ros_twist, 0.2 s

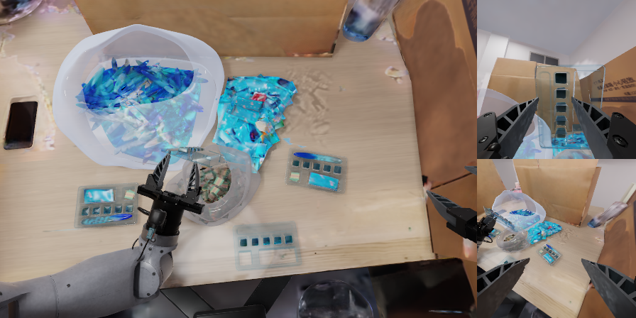R 251 -394 330, 74 31 -59, 40 -92 2, 82. L 395 53 208, 79 -35 50, -41 -91 0, 54. Camera 94 -31 848, 41 -4 -91, -10 -99 0

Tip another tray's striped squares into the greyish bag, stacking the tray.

right_twist: {linear: {x: 0.000, y: 0.000, z: 0.000}, angular: {x: 0.00, y: 0.00, z: 0.00}}
right_gripper: {position: 0.082}
left_twist: {linear: {x: 0.006, y: -0.008, z: 0.019}, angular: {x: 0.16, y: 0.24, z: -0.13}}
left_gripper: {position: 0.049}
